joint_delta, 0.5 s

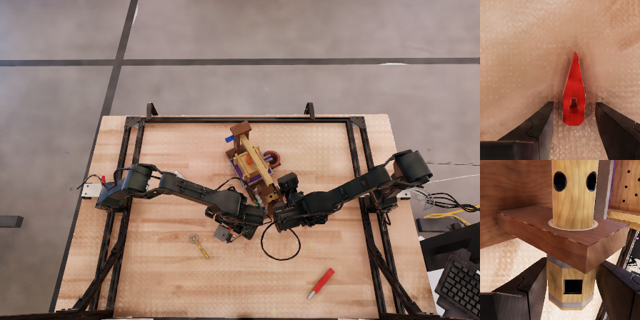R joints 16 100 53 -37 44 -14, 37 -143 78, 65 27 -71, 63 34 70, 32. L joints -8 130 94 -56 1 110, -65 45 17, 0 1 -100, 48 88 0, 29. Camera -298 5 1043, 43 1 -90, 1 -100 -1

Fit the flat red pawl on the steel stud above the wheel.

R501500503501499499487 L500488516473500497475
